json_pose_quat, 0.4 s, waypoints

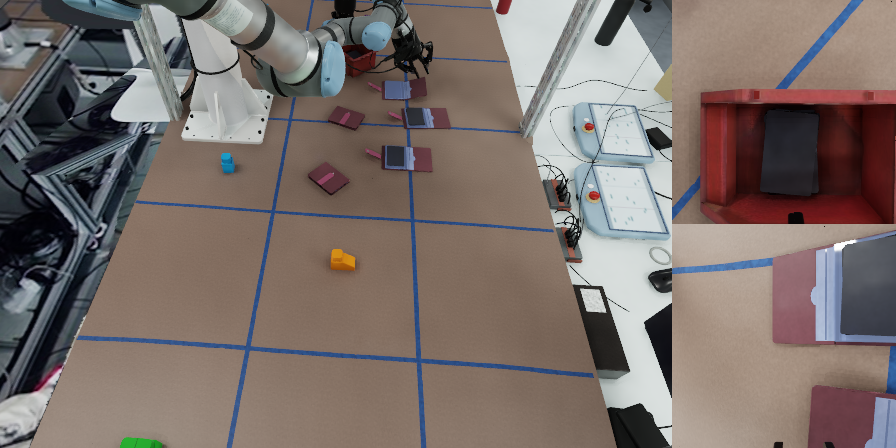R 640 157 95, 51 3 -86, -86 -5 -51, 31. L 366 315 108, 0 0 -100, 63 -78 0, 0. Camera 407 -1153 1001, -2 59 -81, 100 6 1
{"right": {"position": [0.640, 0.157, 0.095], "rotation": [0.193, -0.702, 0.660, -0.183], "gripper": 0.031}, "left": {"position": [0.366, 0.315, 0.108], "rotation": [0.000, 0.943, 0.333, -0.002], "gripper": 0.000}}

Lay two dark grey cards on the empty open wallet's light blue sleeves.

{"right": {"position": [0.642, 0.155, 0.119], "rotation": [0.205, -0.751, 0.605, -0.169]}}
